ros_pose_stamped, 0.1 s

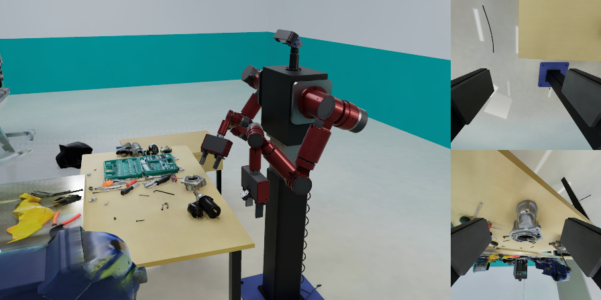R 366 -161 91, 51 30 -81, -52 85 -2, 78. L 375 429 139, -2 -3 -100, 1 -100 3, 78. Camera 941 1681 872, -32 -88 -34, -94 34 0
right_pose: {position: {x: 0.3660, y: -0.1610, z: 0.0911}, orientation: {x: -0.261, y: 0.915, z: 0.077, w: 0.298}}
right_gripper: {position: 0.0775}
left_pose: {position: {x: 0.3754, y: 0.4291, z: 0.1388}, orientation: {x: 1.000, y: 0.007, z: -0.009, w: 0.015}}
left_gripper: {position: 0.0776}

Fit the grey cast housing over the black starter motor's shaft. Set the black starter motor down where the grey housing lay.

right_pose: {position: {x: 0.3669, y: -0.1621, z: 0.0910}, orientation: {x: -0.244, y: 0.921, z: 0.078, w: 0.293}}
right_gripper: {position: 0.0776}
